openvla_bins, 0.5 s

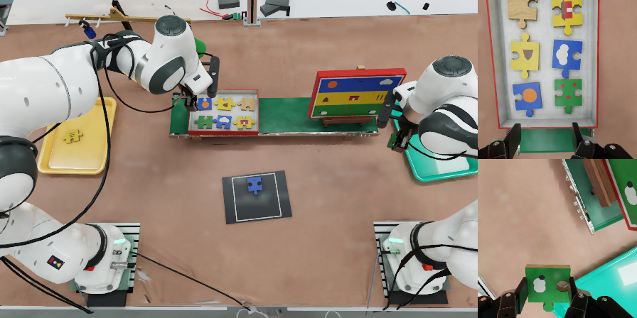R 517 -55 920, 16 41 90, 45 -84 31, 50. L -149 -201 973, 2 29 96, -5 96 -29, 62. Camera 1042, -3 -32 -95

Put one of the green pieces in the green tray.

171 121 138 128 137 149 31 166 108 137 127 130 133 175
